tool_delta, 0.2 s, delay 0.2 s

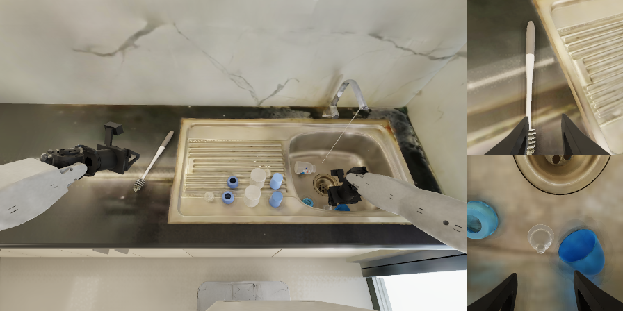R 421 910 301, 1 100 -4, 100 -1 8, 51. L -323 646 366, 33 76 55, 92 -13 -36, 29. Base. Head 0 60. Camera 812, 0 87 49, 100 0 0

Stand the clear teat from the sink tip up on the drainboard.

R505501508501499501501 L500499498500500500501 B500500500
